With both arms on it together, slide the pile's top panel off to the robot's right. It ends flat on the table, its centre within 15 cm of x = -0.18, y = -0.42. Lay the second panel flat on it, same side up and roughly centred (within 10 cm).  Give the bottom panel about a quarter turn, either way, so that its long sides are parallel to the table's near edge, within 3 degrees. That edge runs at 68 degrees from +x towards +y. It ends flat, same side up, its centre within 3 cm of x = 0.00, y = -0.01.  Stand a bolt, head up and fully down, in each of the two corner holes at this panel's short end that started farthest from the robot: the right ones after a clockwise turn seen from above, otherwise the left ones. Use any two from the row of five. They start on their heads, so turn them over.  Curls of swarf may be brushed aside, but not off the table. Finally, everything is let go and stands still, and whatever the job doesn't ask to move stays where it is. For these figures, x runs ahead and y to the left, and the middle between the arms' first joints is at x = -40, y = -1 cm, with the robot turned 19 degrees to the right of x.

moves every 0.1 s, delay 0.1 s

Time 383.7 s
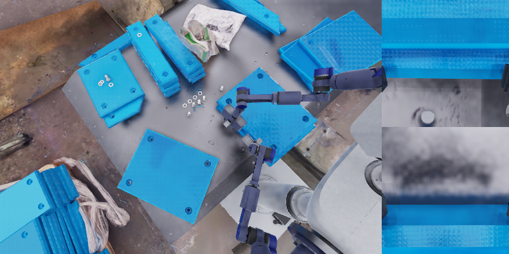C576 R559793328498600495438503578075e646701340 L592786293530593521564496423074e555710192

R504501502 L502501501
R502501501
R501501501
R500501501
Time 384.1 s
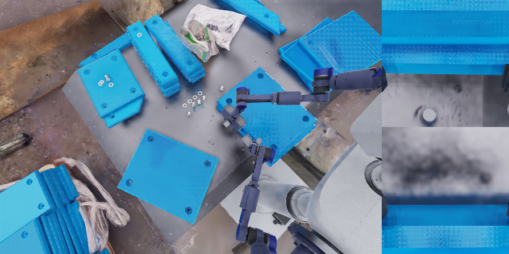C576 R560793328499600495438503578075e645701340 L592786293530593521564497423074e555710192

R500500501
R500499500
hold
hold
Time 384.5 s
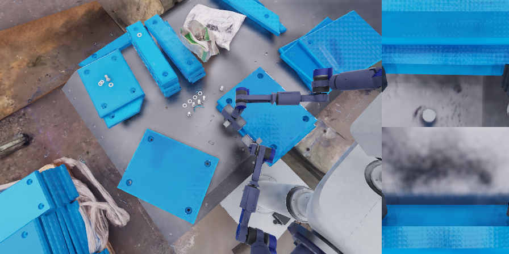C576 R560794328499600495438503578075e645700339 L592786293530593521564496423074e555710192

hold
R502501501
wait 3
R501501500 L501500499500501501500
R500502500 L502500498
R499502500 L502500497499502501500
R500501499 L502500498
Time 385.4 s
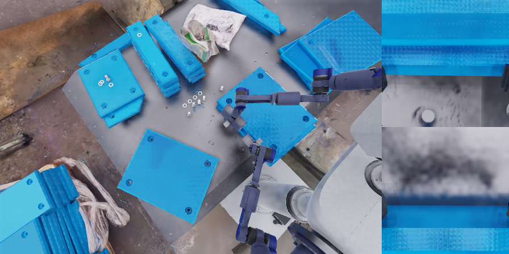C576 R560794328500600495438503578075e644700339 L593786293530593520563497423074e555710192

R500502499
R499503499500499499500
R499502499
R498501498
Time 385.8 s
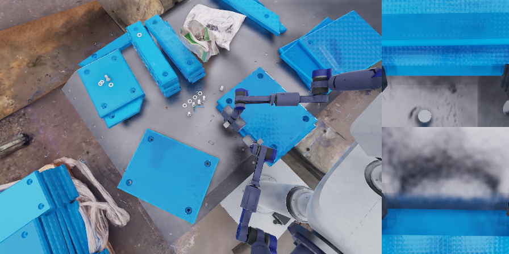C576 R560795328501600495437504578075e643700338 L593786292530593520563496422074e555710192

R498502498501499500500
R498502498
hold
hold
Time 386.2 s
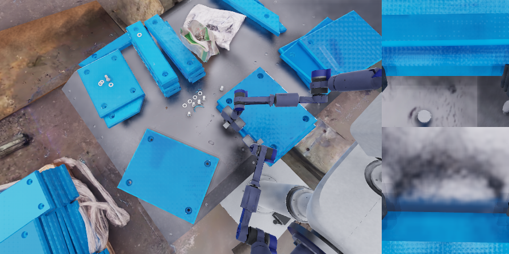C576 R560796327502600497437504577075e643700338 L593786292530593520563496422074e555710192

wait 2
R502500502 L501500501
R503500503 L503500502501500499500
R503499502 L504500503
R504499503 L504499503501500498500
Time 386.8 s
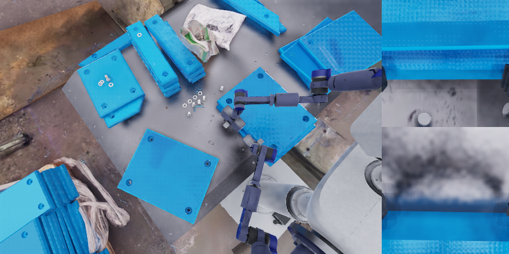C576 R560796328501600496437503577075e643700338 L594786293530593520563496422074e555710193

R504499503 L503498503
R505499504 L503499503501500499500
R505499504 L504499504502500498500
R506499504 L504499504
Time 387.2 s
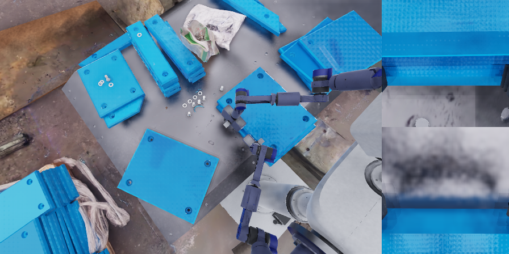C576 R560795328499600496438503578075e645700339 L595786293532593521563495423074e555710193

R506500504 L505498504502501499500
R507500505 L505498504502501498500e495501501
R507500505 L505498504502501498500e494501501
R507500505 L505498505502501498500
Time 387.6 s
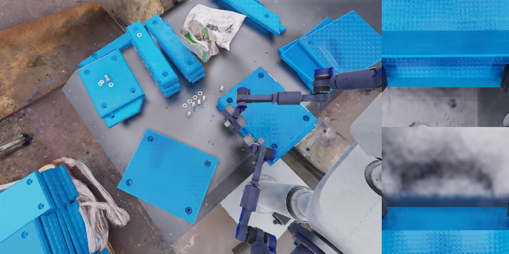C576 R561794329499600495438503578075e646701340 L596786294533592522563496423073e554710193

R497497498 L495496497
R488494490 L485494488
R489483490 L479486483
R490473493 L477478482
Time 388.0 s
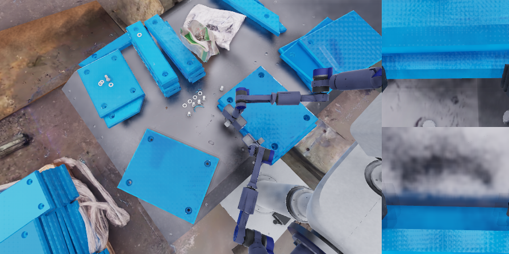C576 R561793329502600497436504577075e644700339 L594782293536590525562497422073e552711189

R488471492 L468477473499498501500
R485473489 L460477466498497502500
R483475487 L456489460497495504490
R481476486 L453501456496493505490
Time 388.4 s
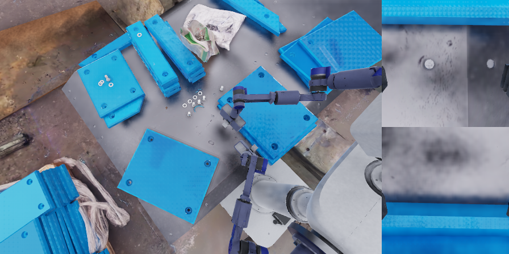C576 R555781325502600497436504577075e640698339 L579773281533591524564497424071e547714177

R480479483 L452504455495493505486
R480482479500498502500 L452506455495493506490
R479490471499494505487e490501482 L453504456495493506487
R478496464499492507487e493503478 L453505455495493505490
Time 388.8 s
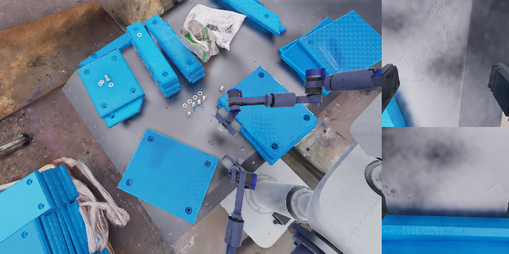C576 R547773316500600497434502575072e633696335 L559774262523595521573497431055e541714160

R477505454499489509476 L453504455495492505487
R475511446499486511481 L453504454495492505490
R474512443499486512474 L453504455495493505486
R473512443499485512480 L451505455495493506490
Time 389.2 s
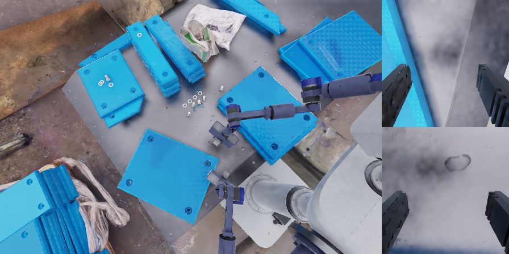C576 R536775296485599494422492562043e630697325 L538776242514598516580498440039e536711144

R475511446499486512475 L452504455496493506487
R477510449499487511481 L453504455495493505490
R481508459499489509486 L452504455495492505487
R487506469499493506492e497500480 L453504456495493506490
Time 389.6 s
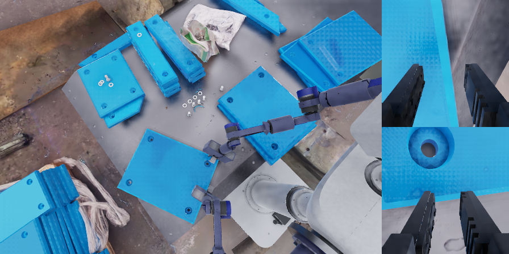C576 R526779274470595488413479545012e628697315 L517778223504599509586501450023e530706130

R494503485500497503500e499501487 L455504456495493505488
R499500495 L457503459496493505491
L467502468497495504494
L476502476497496503500
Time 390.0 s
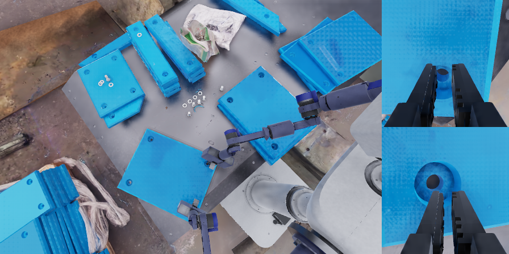C576 R524781268468594487412475540005e628697310 L499779205496600503591505459008e526700120

L487501488
L497500497
hold
hold
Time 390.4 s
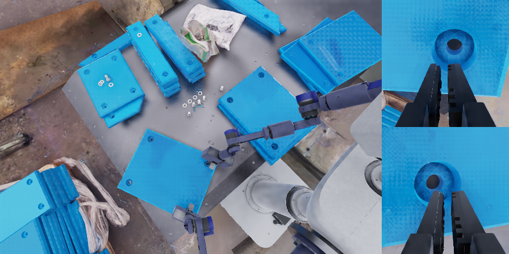C576 R524781268468594487412475541005e628697310 L494779201494600501592506461004e525698117

hold
R499501500 L500502500
R499502500 L500503500
R499502499 L501504500
R499503499 L501504500
R499503499 L501504500500501500500
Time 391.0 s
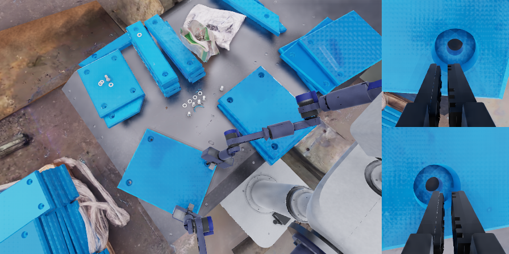C576 R524782267467594487412475541005e627697310 L494780200494600501592506461004e525698117

R499503499 L501503500
R500502500 L500502500
R499502500 L500503500
R499503500 L501504500
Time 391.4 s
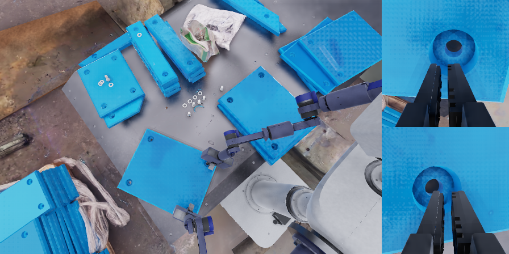C576 R523783267467594487412475541005e627697309 L494782200494600501592506461004e525698117

R499503499 L501504500
R499502499 L501504501
R499502499500501500500 L501504501
R499503500 L501503500500501499500
